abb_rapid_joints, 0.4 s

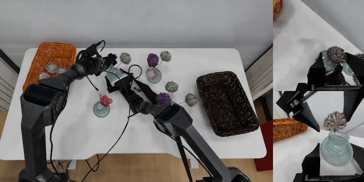R joints 39 164 -107 10 -47 -8, 507 122 34, 81 57 -15, 57 -82 0, 80. L joints -18 128 -88 5 19 -53, 523 148 98, 53 -16 -83, 40 -82 41, 69. Camera 3 5 907, 43 0 -90, 2 -100 1
T_ROB_R: MoveAbsJ [38.8,164.3,-106.7,9.8,-46.6,-7.5], vmax, fine, tool0;
T_ROB_R: g_MoveTo 79.5;
T_ROB_L: MoveAbsJ [-17.6,128.0,-87.5,5.3,18.7,-52.7], vmax, fine, tool0;
T_ROB_L: g_MoveTo 68.8;

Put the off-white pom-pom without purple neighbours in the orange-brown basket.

T_ROB_R: g_MoveTo 68.7;
T_ROB_L: MoveAbsJ [-17.9,130.0,-89.8,5.5,17.8,-53.0], vmax, fine, tool0;
T_ROB_L: g_MoveTo 69.6;
